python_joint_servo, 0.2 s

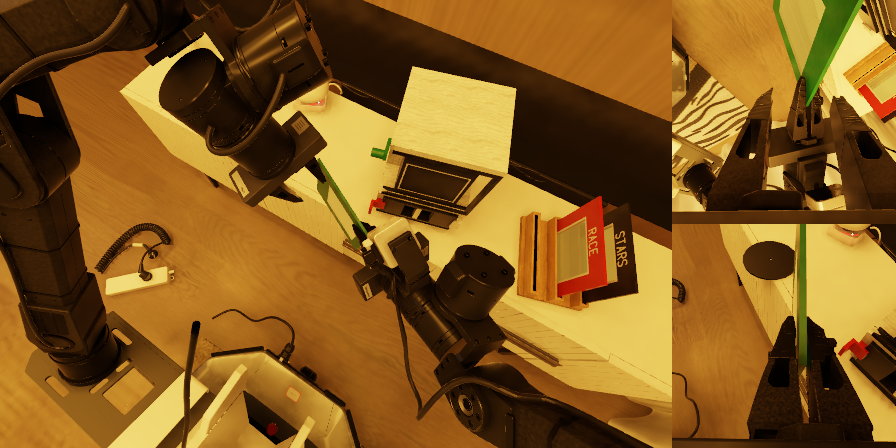R joints 47 94 -51 -37 10 -30, 341 22 492, 42 84 -34, 90 -42 7, 4. L joints -57 99 -129 79 23 -110, 327 103 567, 24 -32 -92, 87 -35 35, 33. Camera 183 -33 919, 32 21 -92, 54 -84 0
right.servo_j([0.823, 1.633, -0.895, -0.644, 0.183, -0.518])
right.gripper.move(0.004)
left.servo_j([-1.003, 1.727, -2.251, 1.380, 0.394, -1.916])
left.gripper.move(0.033)

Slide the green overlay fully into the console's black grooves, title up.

right.servo_j([0.855, 1.608, -0.834, -0.698, 0.142, -0.634])
right.gripper.move(0.000)
left.gripper.move(0.032)
